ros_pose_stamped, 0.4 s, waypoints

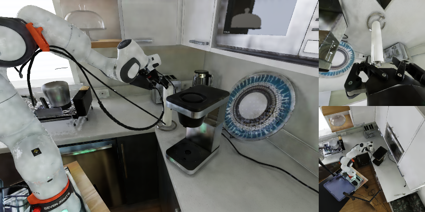R 635 57 300, 67 5 -74, -8 100 0, 87. Camera 26 -571 601, 61 66 -44, 72 -69 -2
pose: {position: {x: 0.6351, y: 0.0568, z: 0.3001}, orientation: {x: -0.040, y: 0.931, z: 0.013, w: 0.361}}
gripper: {position: 0.0871}

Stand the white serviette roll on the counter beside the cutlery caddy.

pose: {position: {x: 0.6946, y: 0.0587, z: 0.2547}, orientation: {x: -0.041, y: 0.931, z: 0.015, w: 0.362}}
gripper: {position: 0.0864}
